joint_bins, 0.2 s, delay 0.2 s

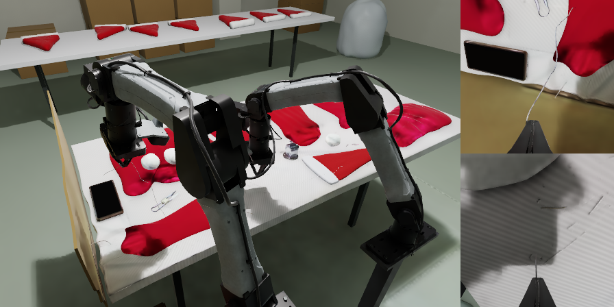R joints 31 124 103 -70 0 -42, 356 -19 79, -1 -1 -100, 96 -30 -1, 0. L joints 16 108 112 -78 0 101, 392 344 233, 28 7 -96, -96 -7 -28, 0. Camera -230 419 659, 71 -41 -57, -50 -86 0

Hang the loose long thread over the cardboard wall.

146 143 148 128 134 134 0 148 141 153 129 126 136 0
